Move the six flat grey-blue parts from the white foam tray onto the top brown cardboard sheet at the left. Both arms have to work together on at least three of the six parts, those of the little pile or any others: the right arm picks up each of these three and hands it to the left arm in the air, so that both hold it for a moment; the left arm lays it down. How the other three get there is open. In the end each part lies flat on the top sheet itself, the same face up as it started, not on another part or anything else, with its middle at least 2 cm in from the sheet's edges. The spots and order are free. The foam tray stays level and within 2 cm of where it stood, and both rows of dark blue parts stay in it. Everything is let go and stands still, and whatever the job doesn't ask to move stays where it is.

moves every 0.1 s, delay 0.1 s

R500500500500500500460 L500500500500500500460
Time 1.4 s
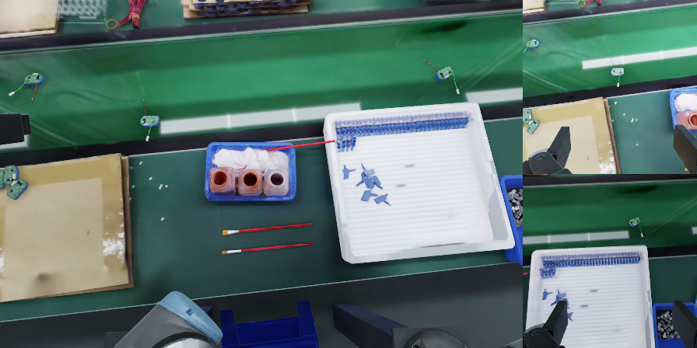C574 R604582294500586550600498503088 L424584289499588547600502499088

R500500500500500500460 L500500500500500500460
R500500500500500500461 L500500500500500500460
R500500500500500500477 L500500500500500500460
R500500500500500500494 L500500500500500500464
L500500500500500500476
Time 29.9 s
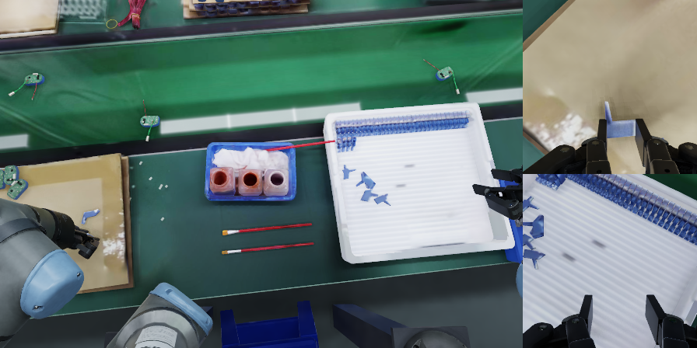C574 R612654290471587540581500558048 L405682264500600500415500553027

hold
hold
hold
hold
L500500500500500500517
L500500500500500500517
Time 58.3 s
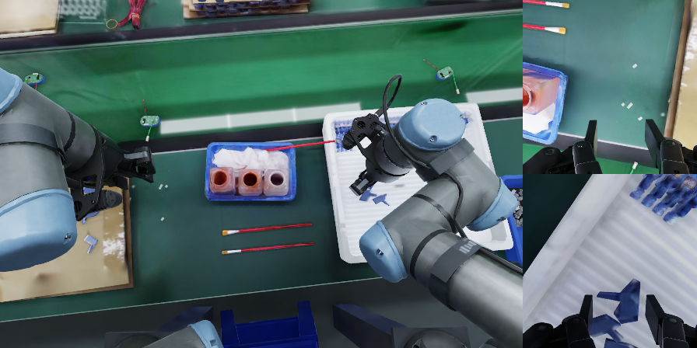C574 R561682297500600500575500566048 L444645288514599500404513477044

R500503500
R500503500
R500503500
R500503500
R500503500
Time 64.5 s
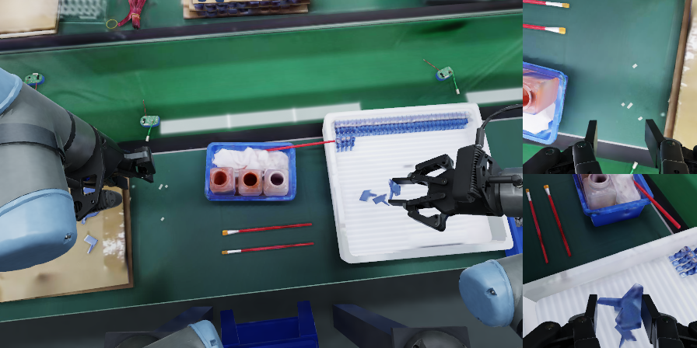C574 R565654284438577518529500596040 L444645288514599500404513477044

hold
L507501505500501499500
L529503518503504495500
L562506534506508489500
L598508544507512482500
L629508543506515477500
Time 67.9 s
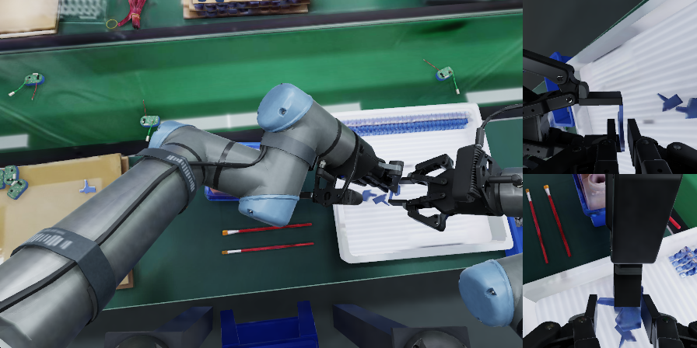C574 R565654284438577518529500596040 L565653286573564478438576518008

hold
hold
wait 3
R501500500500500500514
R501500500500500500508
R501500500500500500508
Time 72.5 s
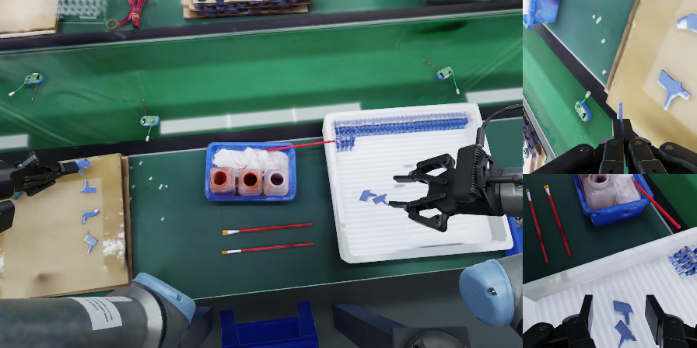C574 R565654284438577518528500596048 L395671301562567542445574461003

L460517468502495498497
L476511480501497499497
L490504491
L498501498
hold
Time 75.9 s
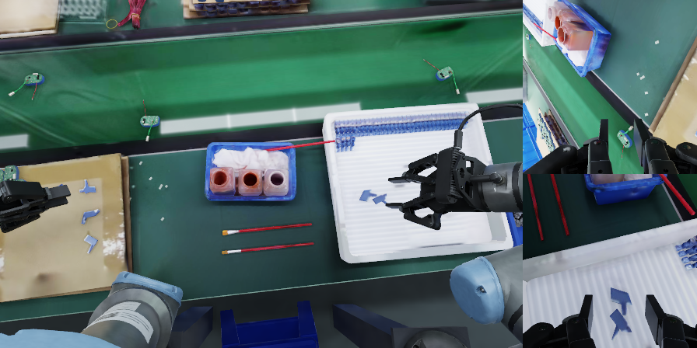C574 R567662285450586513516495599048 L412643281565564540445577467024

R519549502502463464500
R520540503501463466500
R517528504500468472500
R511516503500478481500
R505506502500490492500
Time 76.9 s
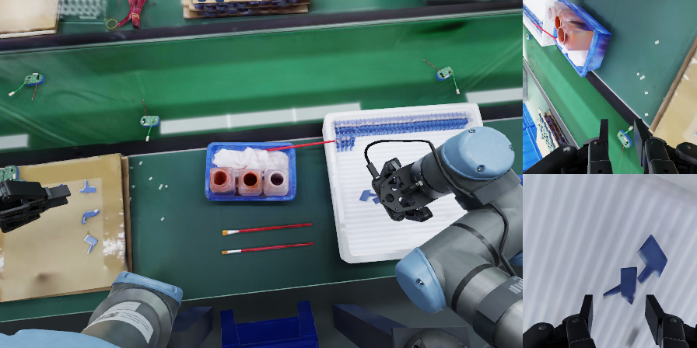C574 R575681286500600500457500590048 L412643281565564540445577467024

R500501500500500500491
R500502500500500500491
R500503500500500500492
R501504500
R501504500
R500504500
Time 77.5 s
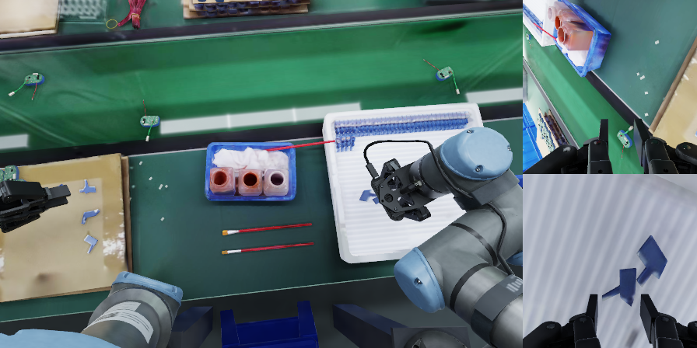C574 R575682287500600500457500590039 L412643281565564540445577467025

R500503499
R500503499
R501503499
R500503500
hold
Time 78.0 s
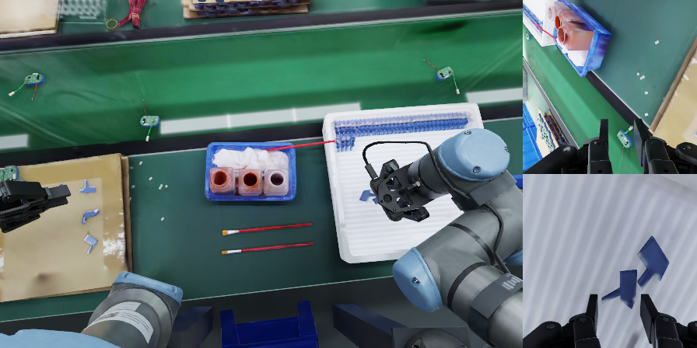C574 R575683287500600500457500590039 L412643281565564540445577467024

hold
hold
hold
R501500500500500500461
R501500500500500500461
R501500500500500500461
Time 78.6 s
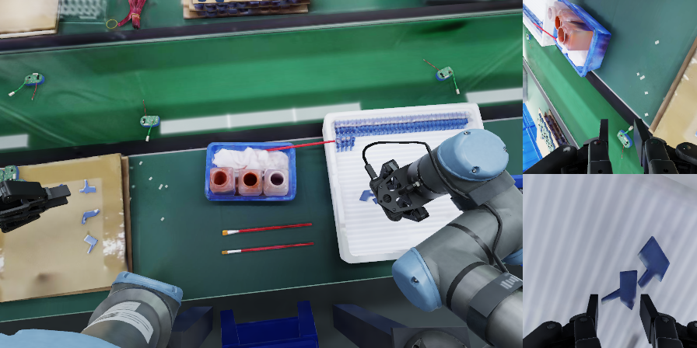C574 R575684287500600500457500590034 L412643281565564540445577467024

R500500499500499500471
R500500500500500500471
R500500500500500500471
R500491500
R499483500
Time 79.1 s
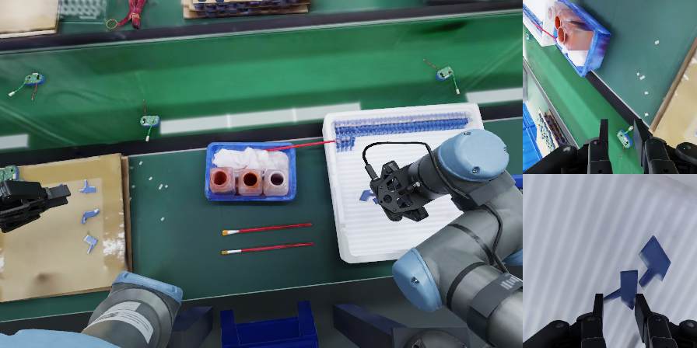C574 R575684287500600500457500590029 L412643281565564540445577467024

R496472500500503504490
R494470499499506508490
R493469498498510513490
R492471498497512516490
R492475499497514517490
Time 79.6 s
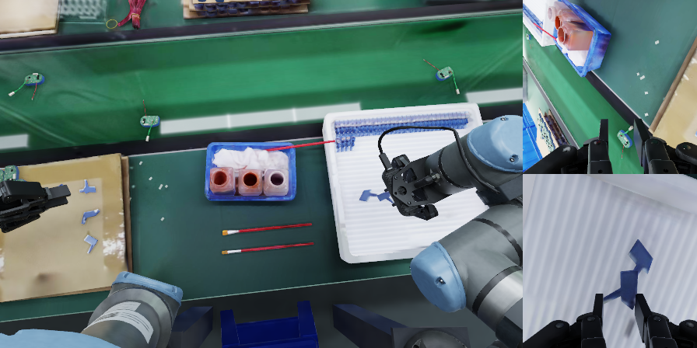C574 R573672286489599498464498593029 L412643281565564540445577467024

R492478499497514518490
R492481499497514517490
R492481499498513518490
R492482499497513517490
R492481499497514518490
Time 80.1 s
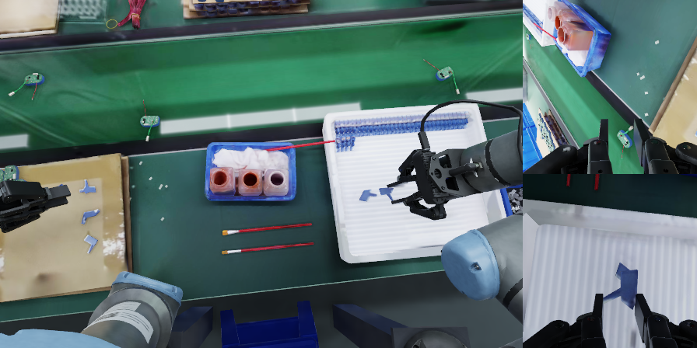C574 R570663285462593499486495599029 L412643281565564540445577467024

R491481498497514517490
R491482498497514517490
R492484498498512515490
R494486499497511514490
R497493499499506508490
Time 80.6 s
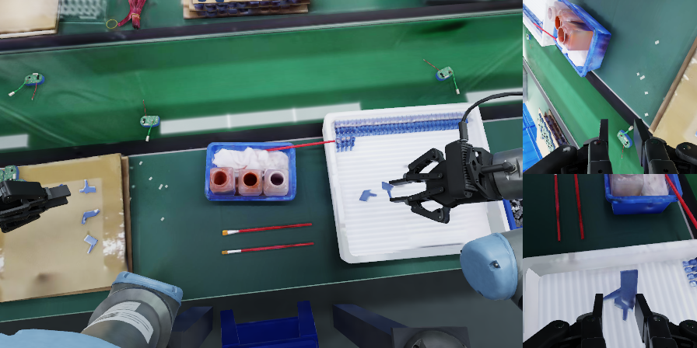C574 R566655284440580506508499600029 L412643281565564540445577467024

R499497500499503504490
hold
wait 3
L501500501
L505502506499501501500
L510504513498503501500
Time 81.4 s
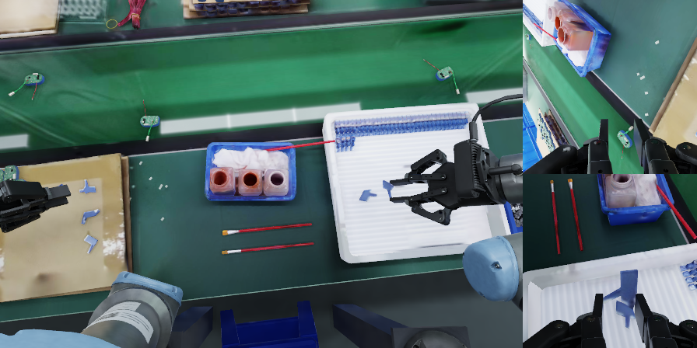C574 R565654284436577507512500599029 L413643282565564540445577467024

L517507522497505502500
L523508529497506503500
L532508535497507504500
L541508539498508504500
L552509543498510504500
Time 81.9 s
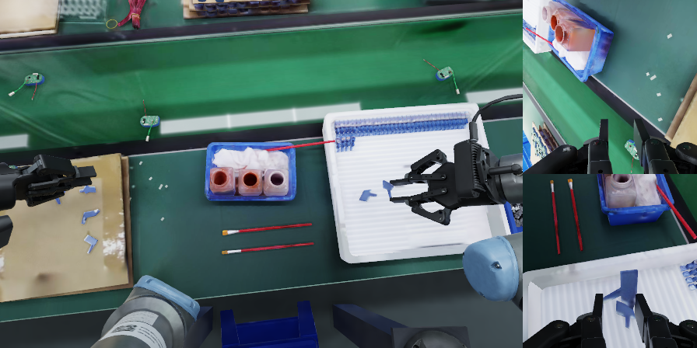C574 R565654284436577507512500599029 L423646293566569531439573468024

L563508544499510504500
L576507543499511504500
L588505539500511503500
L599505533501512502500
L608503523501512500500
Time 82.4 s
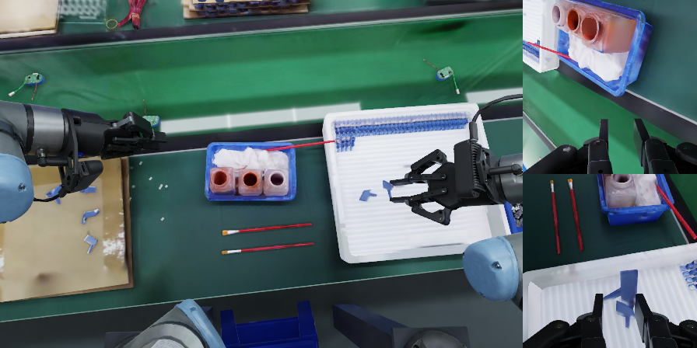C574 R565654284436577507512500599029 L456650311566573519430568478024

L616501512502513499500
L620499500501513498500
L621497488501513497500
L617496477501512496500
L611495467501512495500
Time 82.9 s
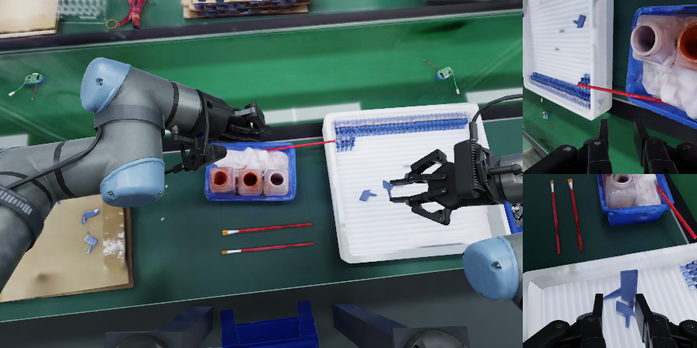C574 R565654284436577507512500599029 L508650313570571507429570494025

L602495460500511495500
L590496455499511496500
L575496456499509496500
L560496460499508497500
L544496469499505497500
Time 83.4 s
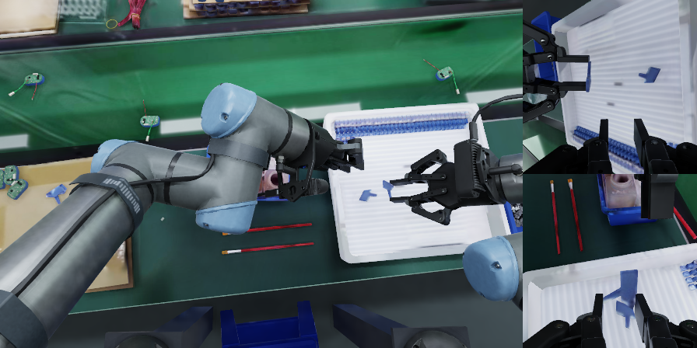C574 R565654284436577507512500599029 L550648294575566495434575505025

L526498480499503498500
L512499492
L502500498
hold
hold
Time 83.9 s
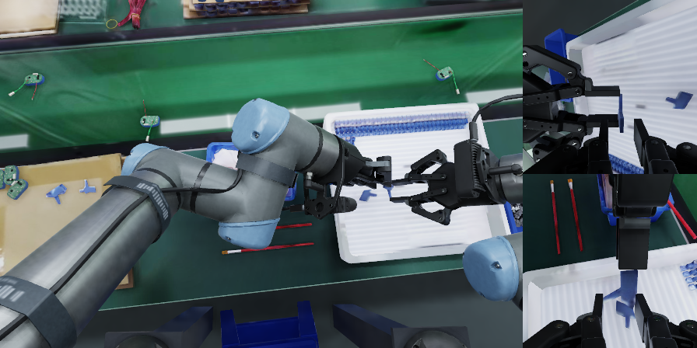C574 R565654284436577507512500599029 L559648287576564491436577507025

hold
L503502500
L508508500
L510511499
L507508500
L502502500
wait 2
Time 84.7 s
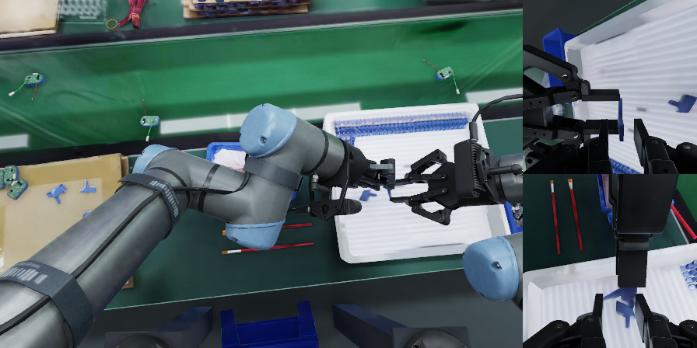C574 R565654284436577507512500599029 L562650287576564491436577507025

hold
L500500500501501500476
L500500500501501500476
L500500500500500500478
L500500501500499500493
hold
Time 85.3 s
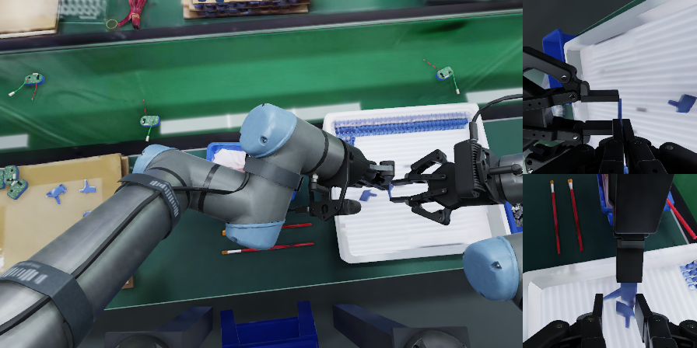C574 R565654284436577507512500599030 L562651287576564491436577507003

hold
hold
hold
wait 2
R500500499500500500514
R500500499500500500509
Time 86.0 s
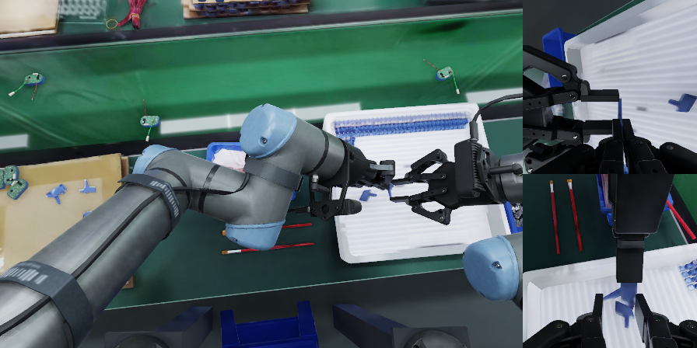C574 R565654285436577508512500599030 L562650287576564492436577507003

R500500499500500500509
hold
hold
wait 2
L493494501
L485488502
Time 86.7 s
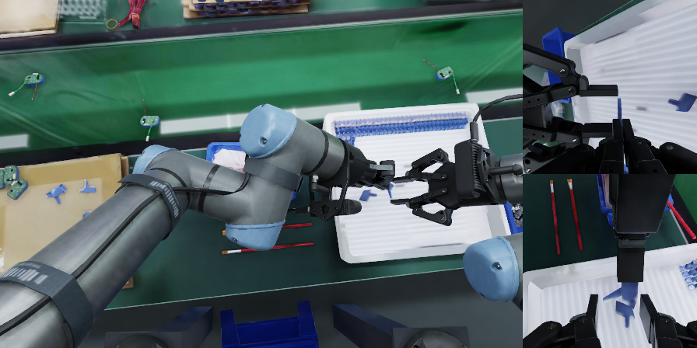C574 R565654284436577508512500599038 L561650287576564492436577507003

L472477507500499501497
L465472510500497501497
L456465516500493502497
L452463520500491502497
L449463522500491503497
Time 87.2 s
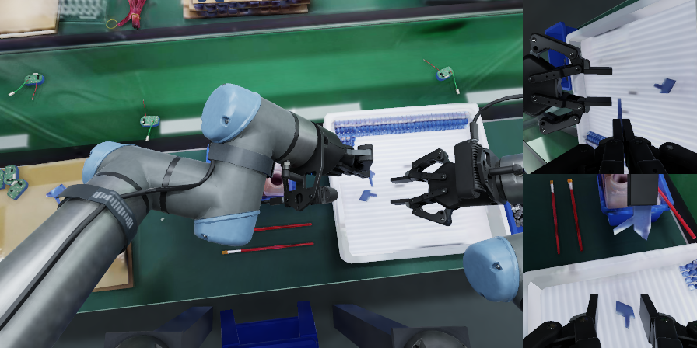C574 R565654284436577508512500599038 L547640291575566495435576503003

L449463524501491502497
L456467521501492502497
L463472518500493502497
L480484510500496501497
L491493505
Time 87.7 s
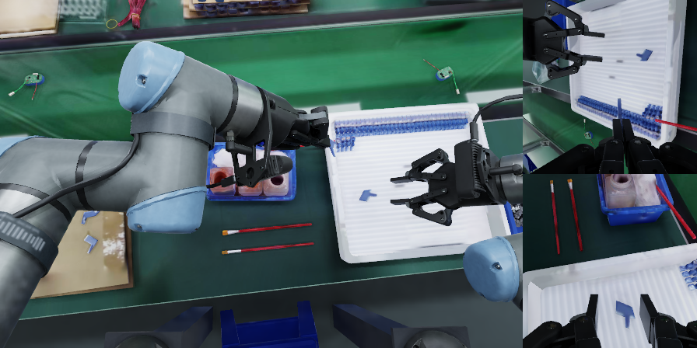C574 R565654284436577508512500599038 L527626300573568505432573495003

hold
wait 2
L497500502
L487505508500498501497
L471511517500496502497
L454519526500494502497
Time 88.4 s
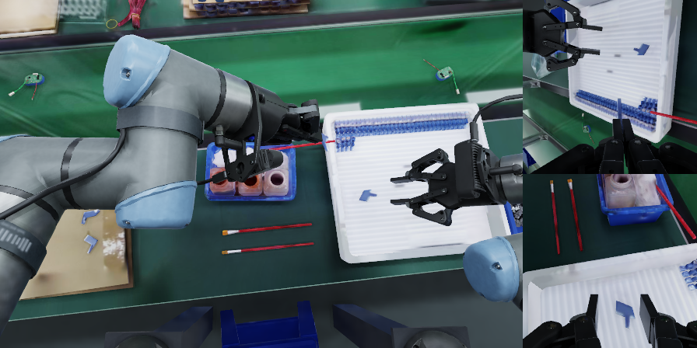C574 R565654284436577508512500599038 L524626303573568506432573494003

L437526530500492502497
L423531531500490502497
L410535529499488503497
L400538524499488502497
L392540517499487502497
